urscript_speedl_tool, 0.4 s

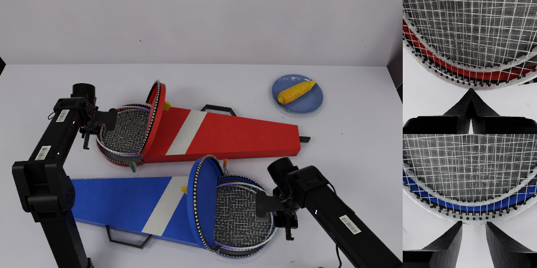R 233 834 234, 1 100 -2, 9 2 100, 29. L -369 834 536, -18 92 35, -10 33 -94, 0. Camera 880, 0 85 52, 100 0 0

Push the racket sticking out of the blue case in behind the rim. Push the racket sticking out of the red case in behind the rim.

speedl(in_tool([0.024, -0.002, 0.001, 0.00, 0.00, 0.00]), a=5) # right
rq_move(167) # right
speedl(in_tool([0.025, -0.001, -0.004, 0.00, 0.00, 0.00]), a=5) # left
rq_move(255) # left
